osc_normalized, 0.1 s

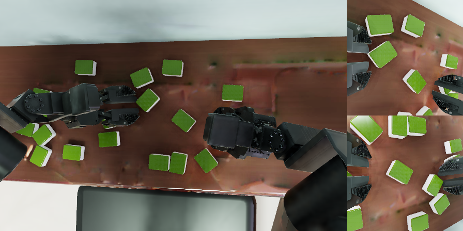R 306 -179 21, 10 56 -82, 99 -17 1, 16. L 355 15 20, 9 -56 -82, -99 -17 0, 16. Camera 302 -212 715, 4 18 -98, 1 -98 -18

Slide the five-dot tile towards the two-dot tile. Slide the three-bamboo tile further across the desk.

[-0.068, -0.059, -0.001, 0.000, 0.000, 0.000, 0.63, -0.050, -0.015, -0.002, 0.000, 0.000, 0.000, 0.63]
